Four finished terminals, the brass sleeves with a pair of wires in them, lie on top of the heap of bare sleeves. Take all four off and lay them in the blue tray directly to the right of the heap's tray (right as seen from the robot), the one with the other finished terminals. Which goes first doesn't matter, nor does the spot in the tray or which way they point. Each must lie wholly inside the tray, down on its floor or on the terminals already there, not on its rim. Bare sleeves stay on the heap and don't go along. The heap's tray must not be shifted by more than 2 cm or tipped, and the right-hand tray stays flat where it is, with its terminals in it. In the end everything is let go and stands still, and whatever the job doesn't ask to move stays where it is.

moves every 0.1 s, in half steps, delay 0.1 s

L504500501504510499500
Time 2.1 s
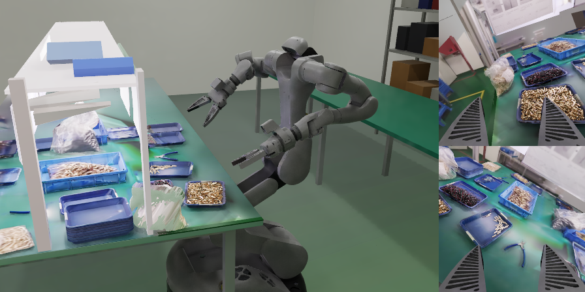C520 R472647758428564473440462571118e557611850 L516658638413540470482531593119e664619705

L508500503510520497500
L504498508515532495500e507544409
L498498510520542492500e496564371
L486500514519548488500
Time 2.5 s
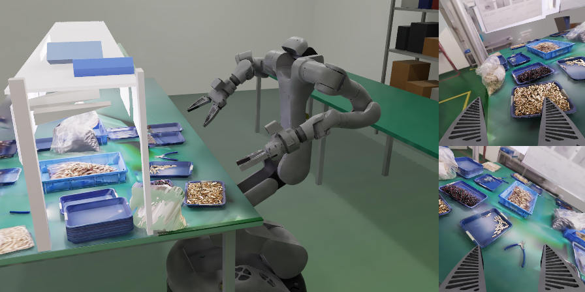C520 R472647758428564473440462571119e557611850 L519659639411545489500522598119e664623694

L476500513517546487500
L464502512515544482460
L457510512513542475460e427496272
L446516514506534466460e401458262
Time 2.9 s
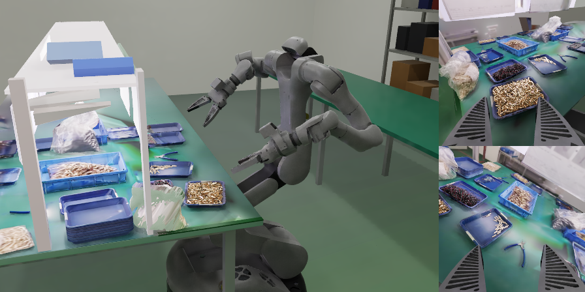C520 R472647758428564473440462571119e557611850 L515662643420555525533505594087e654633659

L444528514499528457460
L447524513495516460460
L451516501490504464470
L460508498490496475486e412374396
